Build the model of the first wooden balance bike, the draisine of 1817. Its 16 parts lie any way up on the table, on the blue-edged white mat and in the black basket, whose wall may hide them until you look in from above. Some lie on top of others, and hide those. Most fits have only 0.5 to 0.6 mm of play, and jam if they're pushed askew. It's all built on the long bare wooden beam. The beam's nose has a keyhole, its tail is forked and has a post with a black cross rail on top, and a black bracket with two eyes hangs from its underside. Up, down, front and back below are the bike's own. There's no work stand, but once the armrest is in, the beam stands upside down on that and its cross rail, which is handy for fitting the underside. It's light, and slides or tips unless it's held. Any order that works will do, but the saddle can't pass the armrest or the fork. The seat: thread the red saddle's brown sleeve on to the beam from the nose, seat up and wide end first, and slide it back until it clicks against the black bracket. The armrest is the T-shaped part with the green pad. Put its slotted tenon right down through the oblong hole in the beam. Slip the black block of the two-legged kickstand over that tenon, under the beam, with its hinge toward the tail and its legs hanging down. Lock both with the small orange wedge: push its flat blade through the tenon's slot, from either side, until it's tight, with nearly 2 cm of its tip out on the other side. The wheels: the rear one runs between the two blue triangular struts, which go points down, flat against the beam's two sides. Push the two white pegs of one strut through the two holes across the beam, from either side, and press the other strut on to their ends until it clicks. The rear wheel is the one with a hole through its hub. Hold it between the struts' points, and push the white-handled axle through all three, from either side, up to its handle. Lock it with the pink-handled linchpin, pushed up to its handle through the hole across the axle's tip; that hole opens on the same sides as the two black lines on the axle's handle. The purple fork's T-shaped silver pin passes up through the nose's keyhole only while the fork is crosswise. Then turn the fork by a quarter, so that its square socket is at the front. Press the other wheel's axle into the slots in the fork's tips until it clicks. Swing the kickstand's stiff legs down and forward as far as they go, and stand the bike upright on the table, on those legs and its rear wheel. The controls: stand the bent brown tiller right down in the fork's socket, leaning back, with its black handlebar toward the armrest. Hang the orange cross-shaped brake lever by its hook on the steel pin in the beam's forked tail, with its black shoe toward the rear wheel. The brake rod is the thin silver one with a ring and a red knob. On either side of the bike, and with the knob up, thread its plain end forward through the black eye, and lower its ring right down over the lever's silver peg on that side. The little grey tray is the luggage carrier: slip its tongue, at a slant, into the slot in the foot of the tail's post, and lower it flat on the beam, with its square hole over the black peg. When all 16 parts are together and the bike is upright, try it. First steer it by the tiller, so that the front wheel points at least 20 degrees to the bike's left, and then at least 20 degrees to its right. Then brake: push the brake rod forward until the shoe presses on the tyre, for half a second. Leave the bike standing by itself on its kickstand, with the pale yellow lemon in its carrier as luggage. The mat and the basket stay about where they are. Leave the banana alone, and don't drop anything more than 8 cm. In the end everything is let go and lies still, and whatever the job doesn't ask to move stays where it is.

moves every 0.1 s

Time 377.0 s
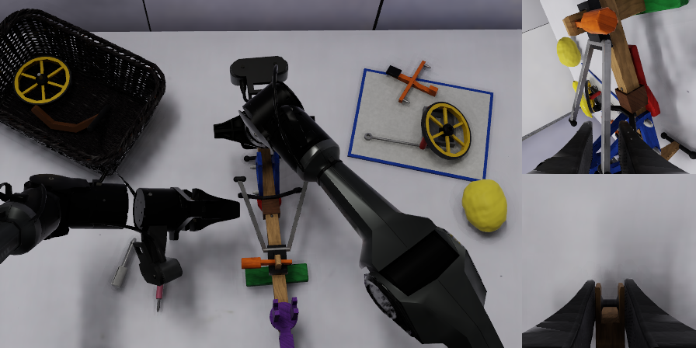C566 R499721368495592538600501509018 L490708331590542515455585529017

L523511505501500500500
L524512505501499500500
L520511505500498500493
L516509505500498501493
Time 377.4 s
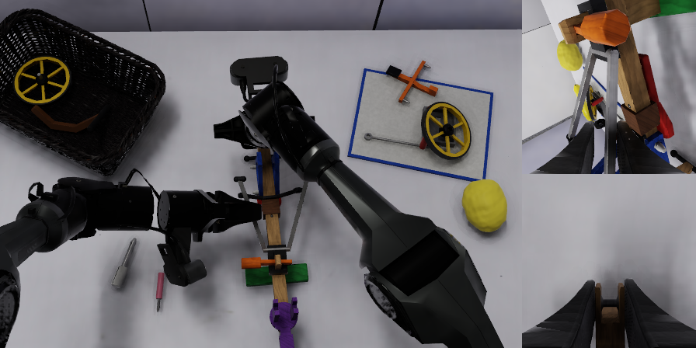C566 R499721368495592538600501509018 L497712331590541515456586528013

L509505503503500502495
L505500500506502503500
L502496497511505505500
L502494495515507507500
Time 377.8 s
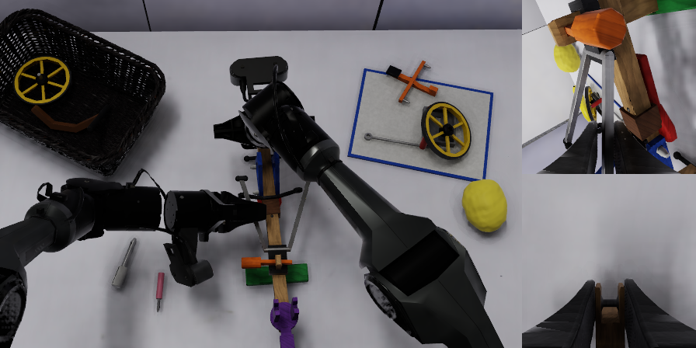C566 R499721368495592538600501510018 L498712332589542515455583533010

L502492493518509508500
L502491491519510509500
L502490489519510508500
L503490488520511508500
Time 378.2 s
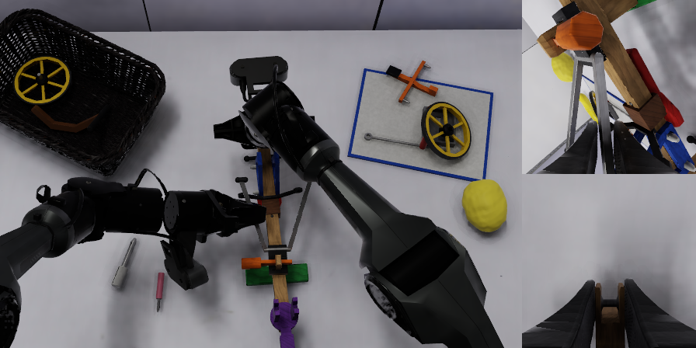C566 R499721368495592538600501510018 L498710330587547516452570553010

L503490487520512507500
L504491486520512507500
L504491485520513507500
L504492485520513508500
